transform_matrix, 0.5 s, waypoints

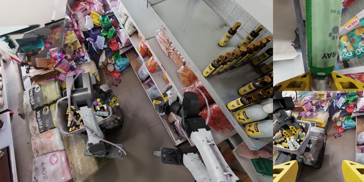R 270 -64 -149, 53 68 -51, 70 -69 -19, 55. L 293 201 -352, -18 -71 -68, 88 -43 22, 20. Camera 17 46 524, 39 2 -92, 9 -100 2
right matrix: 0.479 0.698 0.533 0.270 0.252 -0.690 0.678 -0.064 0.841 -0.191 -0.506 -0.149; gripper: 0.055
left matrix: 0.445 0.878 -0.178 0.293 0.556 -0.426 -0.713 0.201 -0.702 0.218 -0.678 -0.352; gripper: 0.020

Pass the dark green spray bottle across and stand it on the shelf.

right matrix: 0.379 0.819 0.430 0.262 0.248 -0.537 0.806 -0.041 0.891 -0.199 -0.407 -0.184; gripper: 0.054
left matrix: 0.310 0.940 -0.144 0.293 0.488 -0.287 -0.824 0.145 -0.816 0.185 -0.548 -0.288; gripper: 0.000
